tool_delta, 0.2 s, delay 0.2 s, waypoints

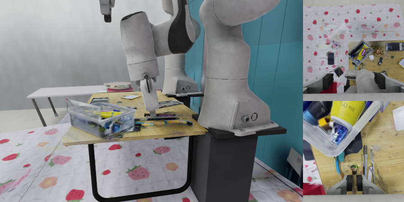R 3 163 531, 19 98 2, -8 0 100, 8. L -107 -104 459, 0 100 1, -17 -1 99, 78. Camera 198, 0 23 97, 100 0 0

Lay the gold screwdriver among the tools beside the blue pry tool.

R503500514500499500494
